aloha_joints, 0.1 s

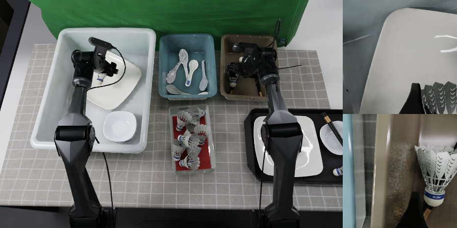R joints 4 136 -129 10 71 3, 543 -217 86, 27 17 -95, 3 -98 -17, 54. L joints 0 130 -121 0 58 21, 567 314 108, 46 3 -89, -29 -94 -18, 61. Camera -16 -5 1016, 38 5 -92, 2 -100 -4
[0.002, 2.263, -2.109, 0.003, 1.004, 0.364, 0.61, 0.069, 2.374, -2.258, 0.170, 1.232, 0.056, 0.54]

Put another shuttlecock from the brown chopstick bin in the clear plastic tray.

[0.002, 2.263, -2.107, 0.003, 1.002, 0.364, 0.58, 0.069, 2.373, -2.257, 0.170, 1.232, 0.056, 0.54]
